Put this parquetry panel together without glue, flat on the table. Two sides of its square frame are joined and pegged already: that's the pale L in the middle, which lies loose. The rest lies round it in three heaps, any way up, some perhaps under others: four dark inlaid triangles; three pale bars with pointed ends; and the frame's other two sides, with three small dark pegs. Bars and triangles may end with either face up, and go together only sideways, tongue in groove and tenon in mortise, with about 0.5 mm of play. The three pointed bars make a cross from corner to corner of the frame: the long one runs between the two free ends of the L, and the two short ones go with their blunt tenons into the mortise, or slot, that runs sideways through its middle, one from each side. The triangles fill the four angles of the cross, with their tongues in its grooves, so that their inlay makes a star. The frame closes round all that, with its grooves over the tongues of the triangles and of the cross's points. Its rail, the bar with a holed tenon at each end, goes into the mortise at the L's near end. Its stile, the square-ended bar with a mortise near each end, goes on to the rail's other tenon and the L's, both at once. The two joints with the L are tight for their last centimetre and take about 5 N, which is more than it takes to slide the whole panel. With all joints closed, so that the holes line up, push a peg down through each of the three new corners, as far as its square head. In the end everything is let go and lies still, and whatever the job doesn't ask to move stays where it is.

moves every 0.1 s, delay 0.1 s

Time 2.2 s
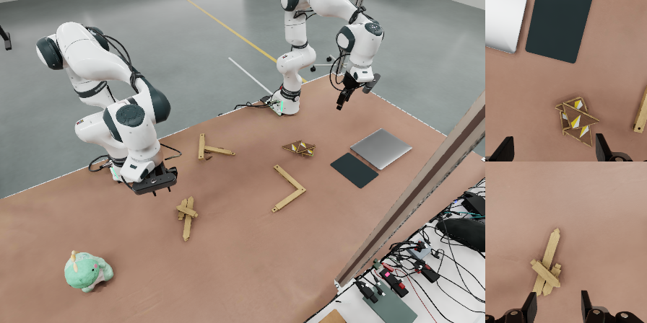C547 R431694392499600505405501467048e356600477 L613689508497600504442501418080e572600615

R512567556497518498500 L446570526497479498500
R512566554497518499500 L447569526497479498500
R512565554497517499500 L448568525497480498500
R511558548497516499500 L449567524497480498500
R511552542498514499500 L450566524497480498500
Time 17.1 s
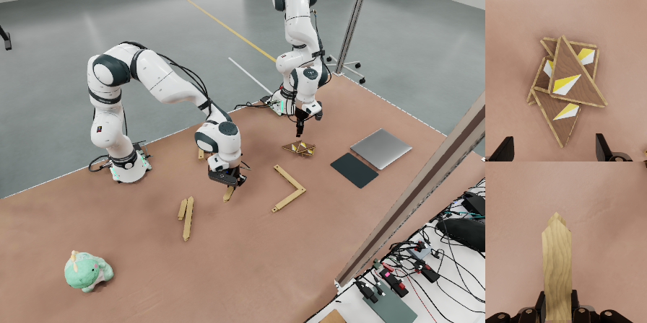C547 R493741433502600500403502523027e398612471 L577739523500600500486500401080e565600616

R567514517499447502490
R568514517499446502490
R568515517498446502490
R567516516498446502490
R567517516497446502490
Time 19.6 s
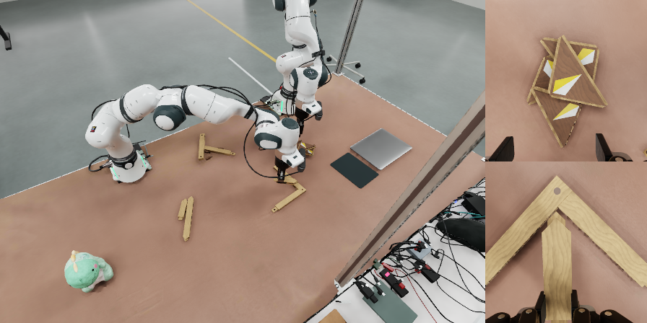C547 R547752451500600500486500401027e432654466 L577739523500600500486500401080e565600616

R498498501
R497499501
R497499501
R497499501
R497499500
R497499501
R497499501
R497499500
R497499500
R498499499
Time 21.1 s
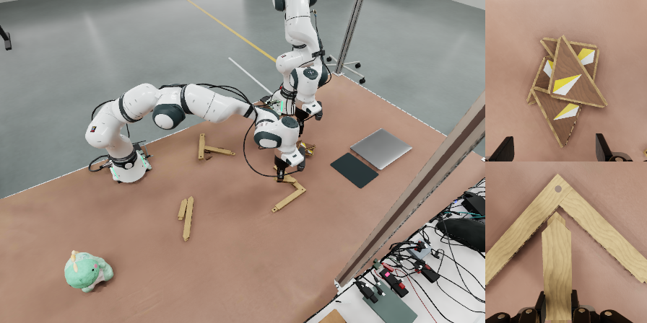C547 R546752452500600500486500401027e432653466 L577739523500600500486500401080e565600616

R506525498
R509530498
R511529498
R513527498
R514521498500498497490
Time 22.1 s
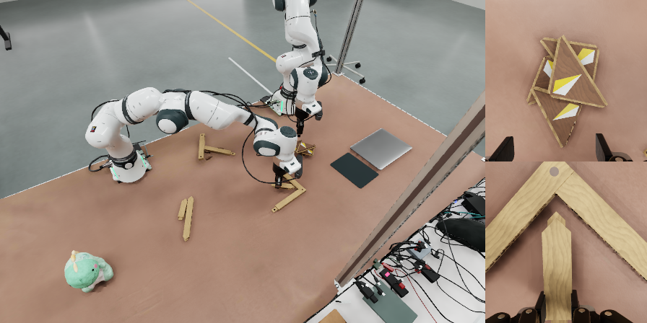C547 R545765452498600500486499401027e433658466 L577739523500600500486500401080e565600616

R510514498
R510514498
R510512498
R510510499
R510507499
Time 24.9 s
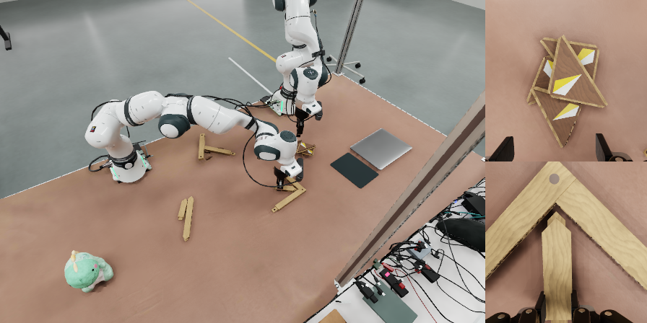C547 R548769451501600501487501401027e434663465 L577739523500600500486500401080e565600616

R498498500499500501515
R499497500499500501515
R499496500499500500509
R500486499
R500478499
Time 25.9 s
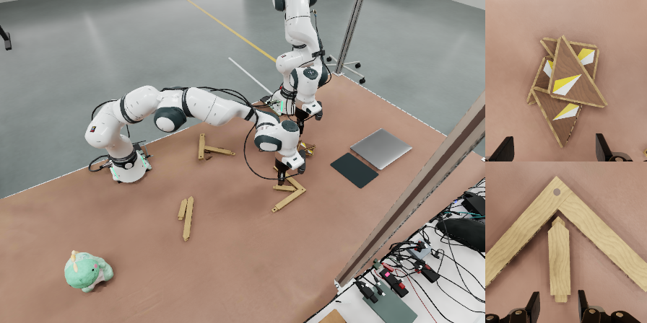C547 R546750449501600500483501401042e429650465 L577739523500600500486500401080e565600616

R420477468500528501500
R409492465500532500500
R403500464500533500500
R402502466500534500500
R405500468500534499500
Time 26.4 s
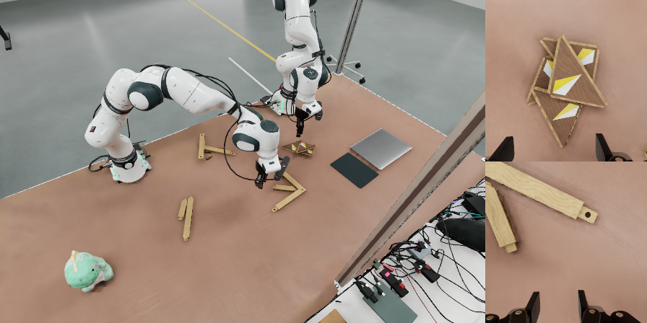C547 R517745435498600500449500414042e414626464 L577739523500600500486500401080e565600616

R408498469499534498500
R411496469499533498500
R413495469499533497500
R415495469499533497500
R417495468499534497500
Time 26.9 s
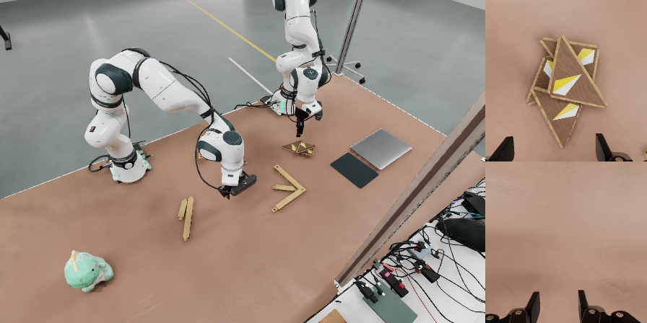C547 R482746421497600501418498442042e396612463 L577739523500600500486500401080e565600616

R419494467499534497500
R420494466498533497500
R421493465497532497500
R428493467497529498500
R435493470497526498500
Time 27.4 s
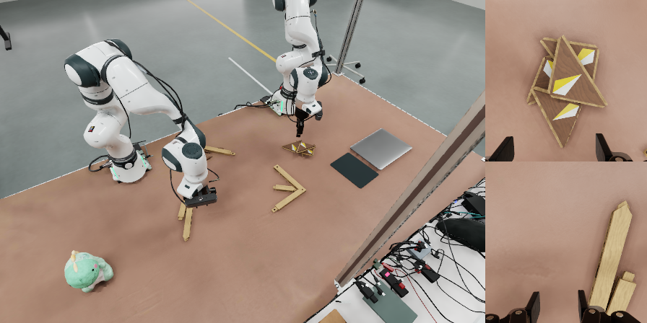C547 R449746409498600503402498481042e379604461 L577739523500600500486500401080e565600616

R459500479496518498500
R479507486496511498500
R496507491496505498500
R504504493496503499500
R507501492496502499500
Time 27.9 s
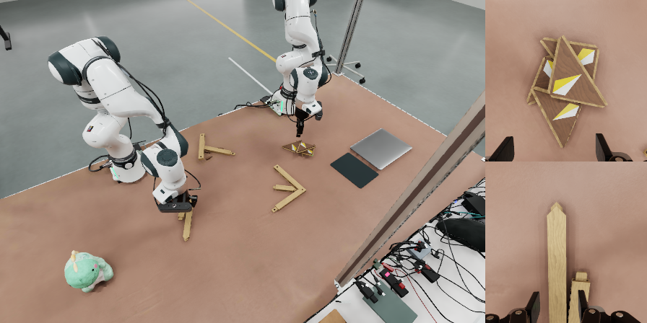C547 R437748405499600503400500496042e371602460 L577739523500600500486500401080e565600616

R508500491496502499500
R508499491496501499500
R508499491496501499500
R506500492497501500500
R504501494
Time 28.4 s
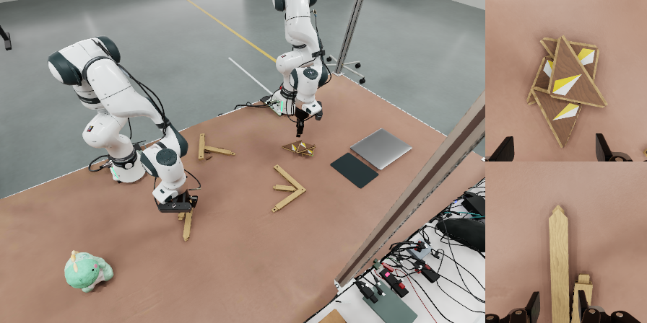C547 R438748404501600502400501498042e371602460 L577739523500600500486500401080e565600616

R503501496
R503501496
R502500497
R502500498
hold
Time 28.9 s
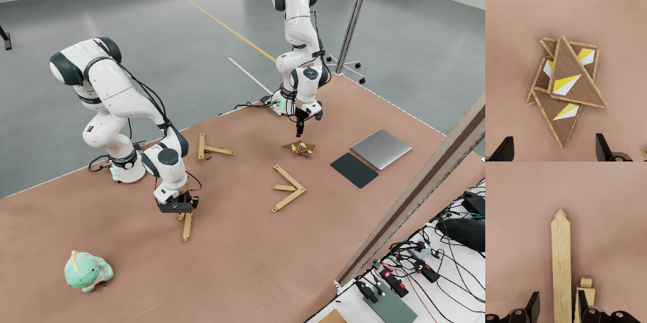C547 R439748403500600500400500498042e372603460 L577739523500600500486500401080e565600616

hold
hold
hold
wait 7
R499507493500500500517
R499515485500500500518
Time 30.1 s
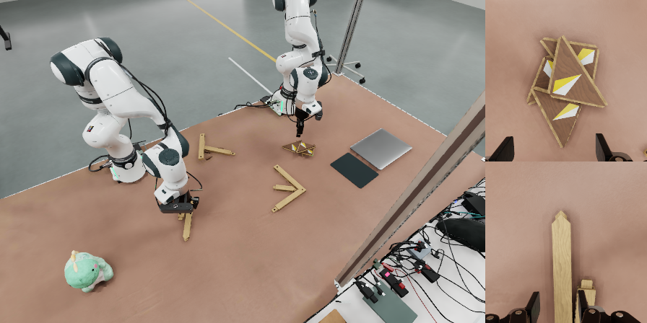C547 R439748403500600500400500498042e374603460 L577739523500600500486500401080e565600616

R500527481500500500517
R501536478500500499505
R501533480
R501533485
R503529490
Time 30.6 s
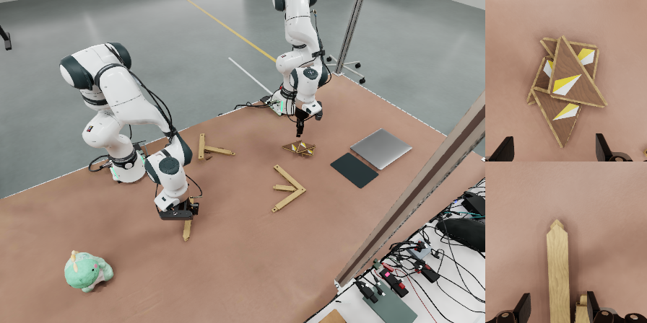C547 R438757399499600500400499499059e382606457 L577739523500600500486500401080e565600616

R504521493
R503518494
R502516494
R502512494
R501512494
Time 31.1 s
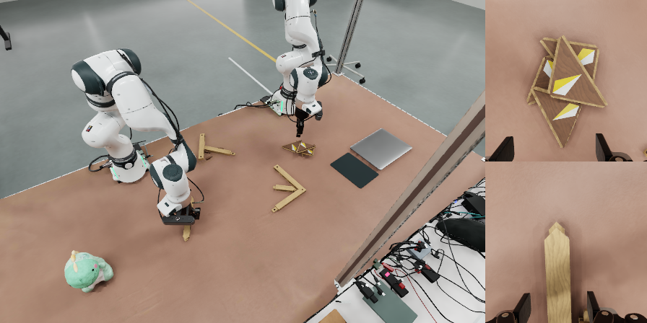C547 R438764399498600500400498498059e389609455 L577739523500600500486500401080e565600616

R501512494
R501512494
R501513494
R501513493
R500513493
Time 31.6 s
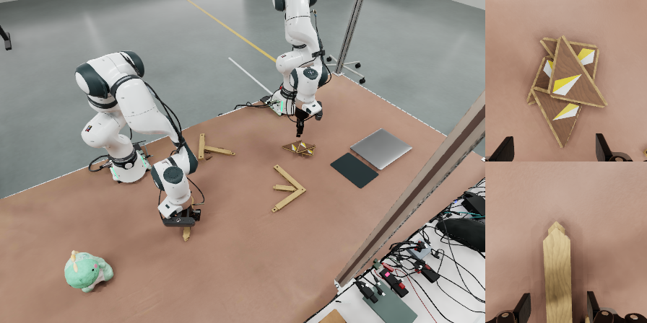C547 R439767399499600501400499498059e392611454 L577739523500600500486500401080e565600616

R500510493
R500507493
R501505494
R501503494
R500503495
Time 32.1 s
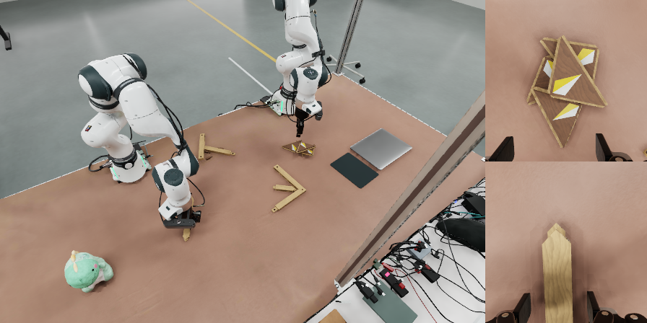C547 R439769398500600500400500498059e393612453 L577739523500600500486500401080e565600616

R499502497
hold
hold
hold
hold
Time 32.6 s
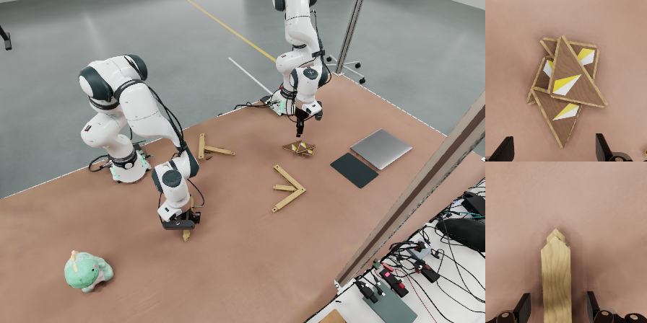C547 R439769397500600500400500498059e394613453 L577739523500600500486500401080e565600616

R500499500500500500460
R500499500500500500460
R500499500500500500460
R500500500500500500460
R500499500500500500472
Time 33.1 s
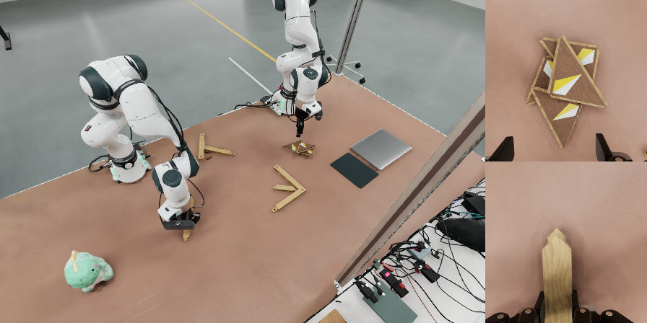C547 R439769397500600500400500498027e394612453 L577739523500600500486500401080e565600616

R500499500500500500473
R500487500500500500473
R500474500
R502454502
R502436506
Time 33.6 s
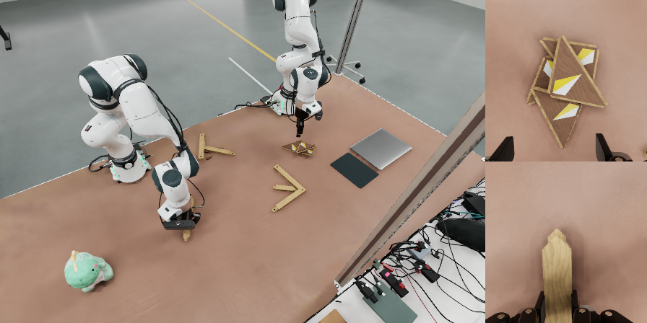C547 R439767396500600499400500497027e391611454 L577739523500600500486500401080e565600616

R517429518501502500490
R529429528501503500490
R547448540501504500490
R559468545500505501490
R567487546500505502490
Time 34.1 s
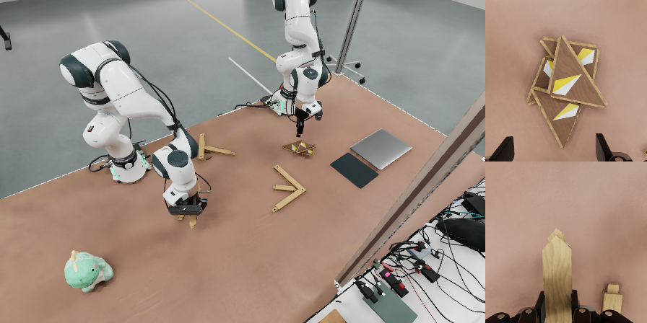C547 R454745405503600501400503500027e381605460 L577739523500600500486500401080e565600616

R572498545499505503490
R575504542499506504490
R577507540499506504490
R579507539500507504490
R580506539500507503490
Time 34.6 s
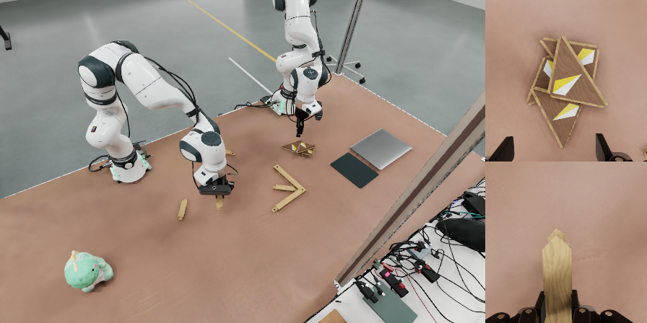C547 R482743423503600500400503504027e392609465 L577739523500600500486500401080e565600616

R580505539500507503490
R580504539499507503490
R576514536499507503490
R572524534499507502490e552546506
R554541523499506502490e548547502
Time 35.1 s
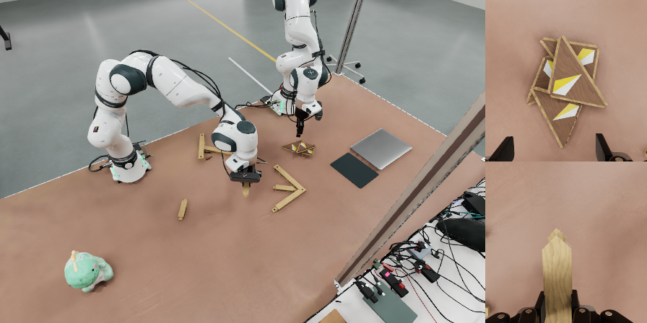C547 R511745440502600500400502509027e409621469 L577739523500600500486500401080e565600616

R538554513499505502490
R521551501499504503490
R512541495499504502490
R508522494500503501490
R506506496500503500490
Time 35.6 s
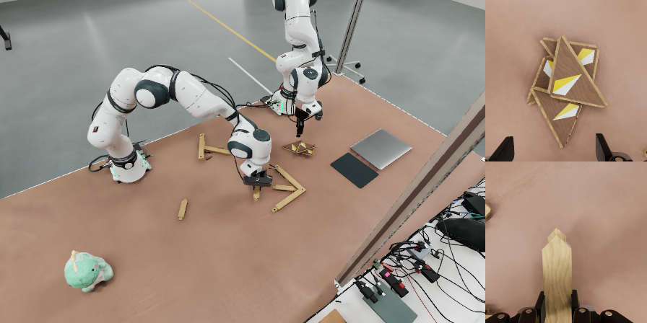C547 R519764444499600500401500511027e421633470 L577739523500600500486500401080e565600616

R505496498
R504493499
R502494500
R500496500
R499497500
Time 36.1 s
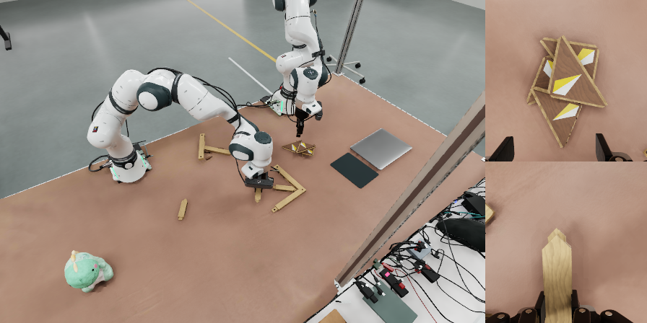C547 R521764443501600500401501512027e422635469 L577739523500600500486500401080e565600616

R498497500
R498497500
R498497500
R498498500
R498498500
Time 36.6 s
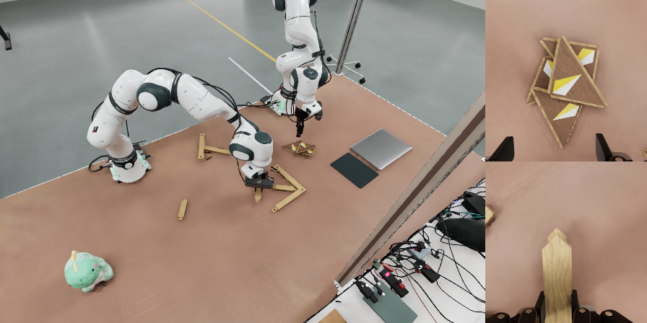C547 R521763443500600500401500513027e422635469 L577739523500600500486500401080e565600616

R498499500
hold
hold
hold
hold
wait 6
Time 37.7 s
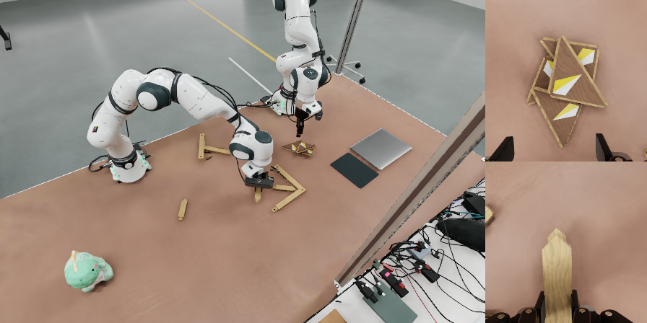C547 R521763443500600500401500513027e422634469 L577739523500600500486500401080e565600616

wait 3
R502504500
R503508500
R503509500
R504512499
R504514499
R505516498
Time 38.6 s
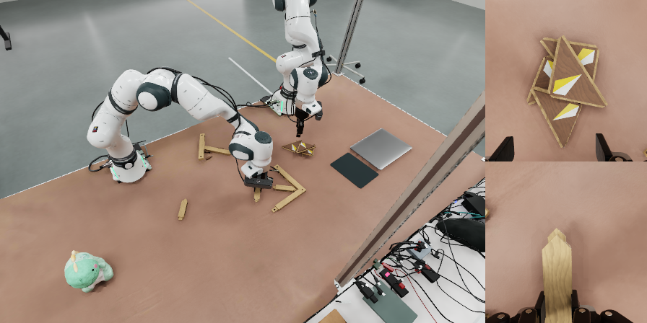C547 R520764444499600500401499513027e422635469 L577739523500600500486500401080e565600616

R506515498
R506516498
R506516498
R506514498
R506511498
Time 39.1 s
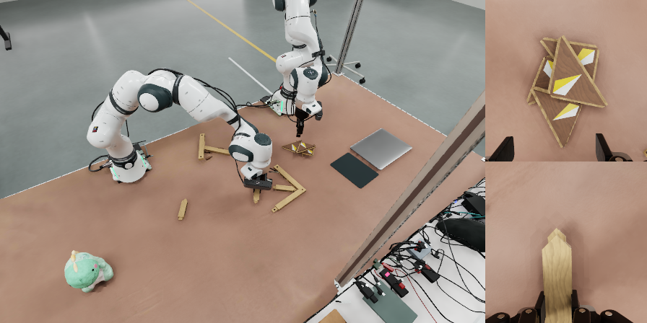C547 R519767444499600500401499513027e423636469 L577739523500600500486500401080e565600616

R507509498
R507508498
R507507498
R507507498
R506507498
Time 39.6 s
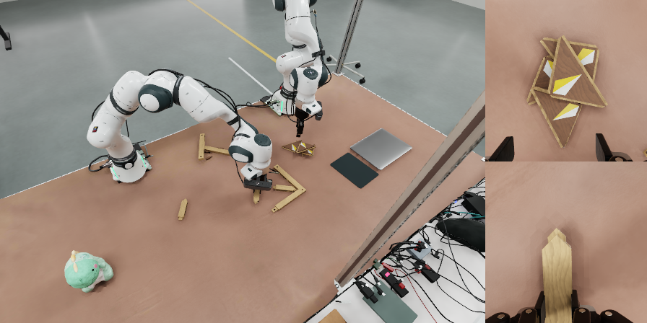C547 R520768444499600500401499513027e423636469 L577739523500600500486500401080e565600616

R505506499
R505503499
R505501500
R504499500
R502499501
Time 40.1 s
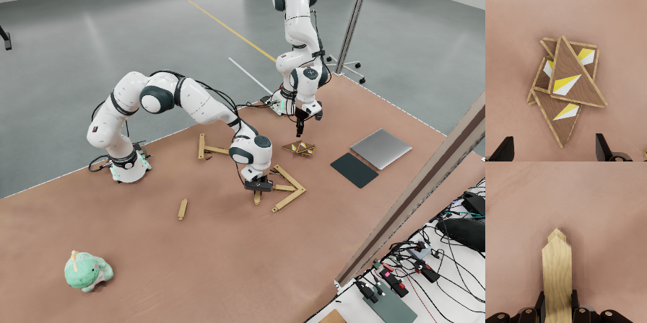C547 R521769443500600499401500513027e424638469 L577739523500600500486500401080e565600616

hold
hold
R498500502
R498500502
R498500501
R498500501
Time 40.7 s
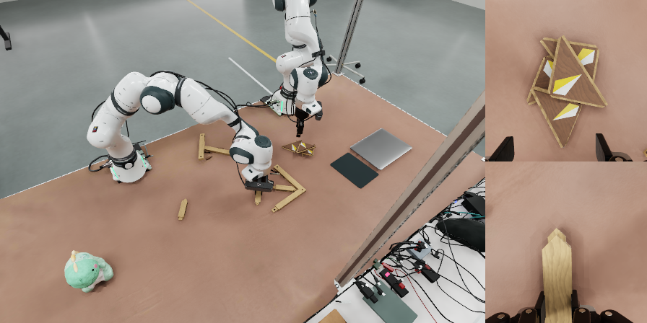C547 R521769443500600500401500513027e424638469 L577739523500600500486500401080e565600616

hold
hold
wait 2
L502502498500495498505
L504505496500491496505
L508508493500484493505
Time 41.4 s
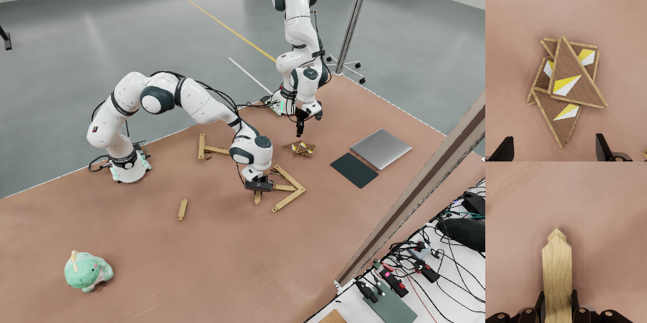C547 R521769444500600500401500514027e424638469 L577739523502600500489500401084e565600616

L509511491500480492500
L508513489500478492500
L507515487501477493500
L506515485502477493500
L505515482502476494500
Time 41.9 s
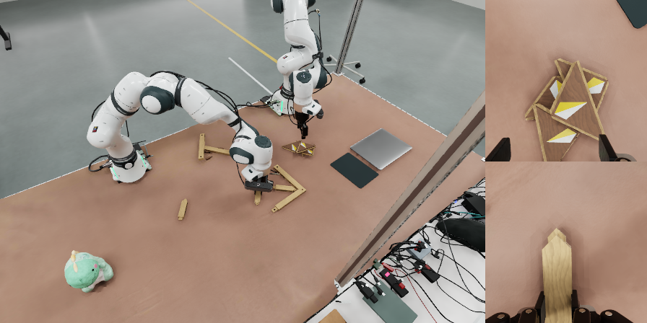C547 R521769444500600500401500514027e424638469 L583743522517598502515499401085e564601610

L503517481502477495500
L503520483503478497500
L500525487503484500500
L498528490503490503500
L495525493503494505500
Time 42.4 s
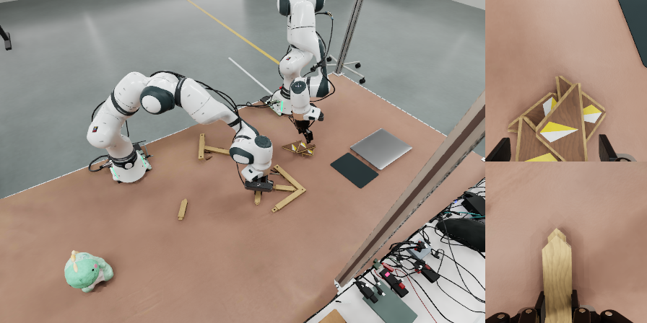C547 R521769444500600500401500513027e424638469 L588749519527596507536497407085e572601599

L494519494502496505500
L494513494501497504500
L496509493500498503500
L497507493
L498507494
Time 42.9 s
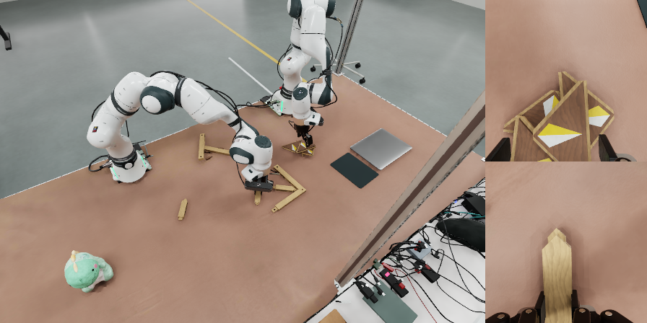C547 R521769444500600500401500513027e424638469 L587754519524597510538500408085e581602592

L498510494
L498514494500498502500
L497513494500498503500
L495514494500498504500
L495514494500498504500
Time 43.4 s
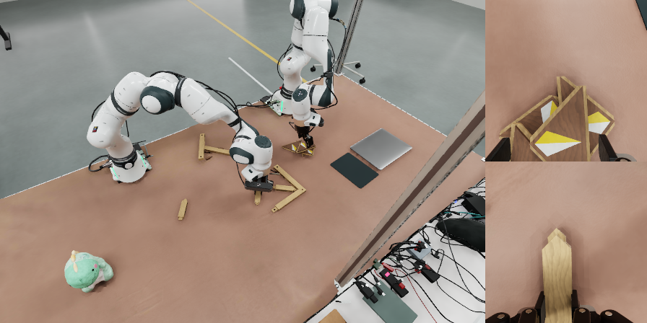C547 R521769444500600500401500513027e424638469 L589757519525596509538499408085e584603590

L495513494500498503500
L495513494500498503500
L495513494500498503500
L494513494500498503500
L494510494
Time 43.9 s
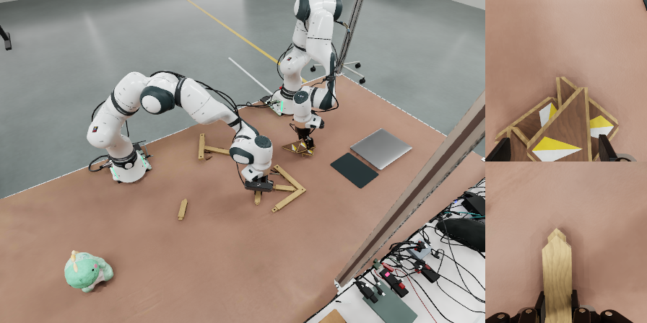C547 R521769444500600500401500513027e424638469 L590760520524597510539500408085e588604587

L493508494
L493506493
L494505493
L494504493
L494504494
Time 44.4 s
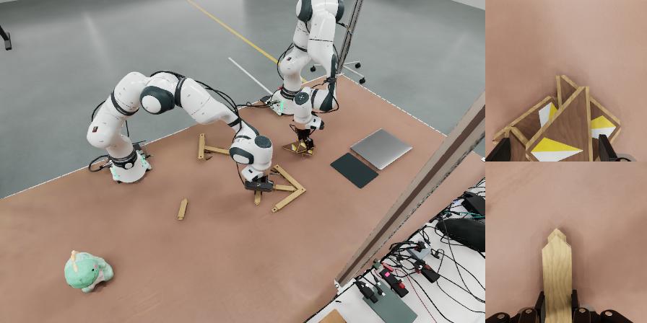C547 R521769443500600500401500513027e424638469 L589761519523597510539500408085e590605585

L495504495
L496504497
L498503498
hold
hold
